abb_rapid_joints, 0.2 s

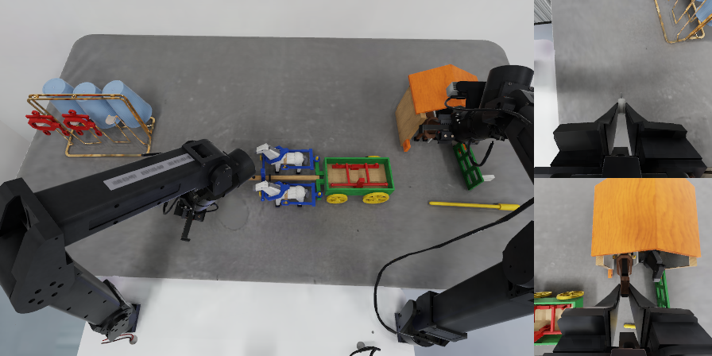R joints -15 99 77 -41 -7 -13, 407 -397 120, 44 0 -90, -1 -100 -1, 13. L joints -42 100 69 -71 -25 -127, 235 179 76, 12 45 -89, 99 -16 5, 11. Camera 3 -16 717, 43 3 -90, 3 -100 -2
T_ROB_R: MoveAbsJ [-15.0,98.6,77.1,-41.2,-7.4,-13.3], vmax, fine, tool0;
T_ROB_R: g_MoveTo 12.8;
T_ROB_L: MoveAbsJ [-42.2,100.1,68.7,-71.4,-24.9,-127.3], vmax, fine, tool0;
T_ROB_L: g_MoveTo 11.1;

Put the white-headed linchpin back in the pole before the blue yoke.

T_ROB_R: MoveAbsJ [-14.1,102.2,81.3,-42.1,-6.3,-12.0], vmax, fine, tool0;
T_ROB_R: g_MoveTo 0.0;
T_ROB_L: MoveAbsJ [-38.8,98.9,73.1,-69.0,-15.6,-122.5], vmax, fine, tool0;
T_ROB_L: g_MoveTo 0.0;
